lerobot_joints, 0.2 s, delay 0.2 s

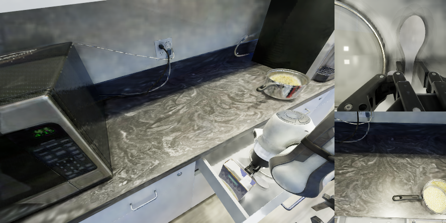R joints 11 35 -2 -145 10 180 -4, 416 54 -160, 1 -1 -100, -5 100 -1, 28. Camera 327 460 464, 69 -29 -66, -46 -88 -9
{"j1.pos": 11.5, "j2.pos": 34.6, "j3.pos": -1.8, "j4.pos": -145.0, "j5.pos": 10.0, "j6.pos": 179.7, "j7.pos": -4.0, "grip.pos": 32}

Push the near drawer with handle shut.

{"j1.pos": 18.0, "j2.pos": 17.0, "j3.pos": -8.7, "j4.pos": -151.3, "j5.pos": 7.6, "j6.pos": 168.0, "j7.pos": -1.6, "grip.pos": 32}
